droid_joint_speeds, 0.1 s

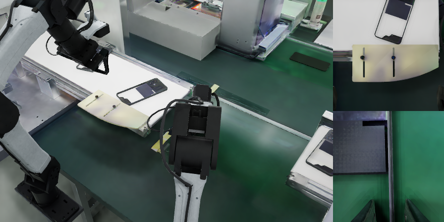R joints 28 125 87 -26 0 0, 448 11 15, 39 21 -90, 47 -88 0, 30. L joints 12 77 97 -84 6 10, 273 270 300, 46 -1 -89, 0 -100 2, 98. Camera -214 -358 822, 59 44 -67, 60 -80 0

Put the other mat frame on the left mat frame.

[0.01, 0.07, 0.06, 0.00, 0.00, 0.01, 0.69, 0.00, 0.00, 0.00, 0.00, 0.00, 0.00, 0.00]
